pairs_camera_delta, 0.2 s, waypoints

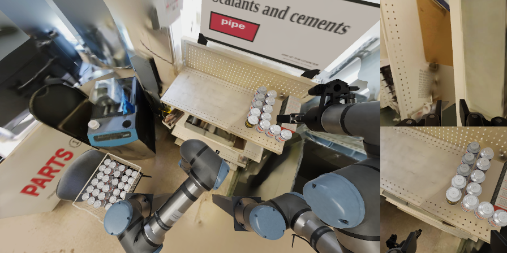R 374 -31 518, 2 -7 100, 100 0 -2, 88. L 218 217 1124, 39 -25 88, 37 -84 -40, 25. Camera 874, -1 -41 -91

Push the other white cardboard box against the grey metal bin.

L: position x=-110 y=-42 z=+6 rotation rx=+0.3 ry=-0.6 rz=-1.3 grip=+1
